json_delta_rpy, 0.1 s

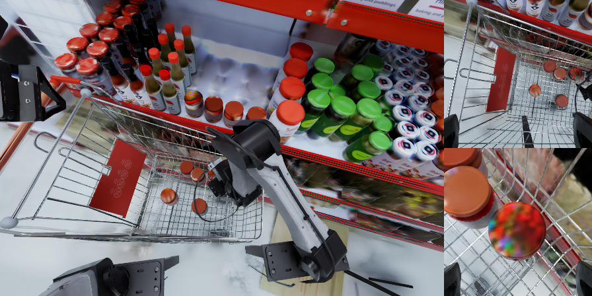R 305 -53 -219, 52 25 -82, 53 -84 8, 84. L 276 265 319, 49 -1 -87, -5 -100 -1, 87. Camera 56 6 562, 44 -10 -89, -11 -99 5

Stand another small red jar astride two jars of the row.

{"right": {"position": {"x": 0.6, "y": 0.4, "z": -2.3}, "rotation": {"roll": 0.0, "pitch": 0.2, "yaw": 0.0}}, "left": {"grip": 0.88}}
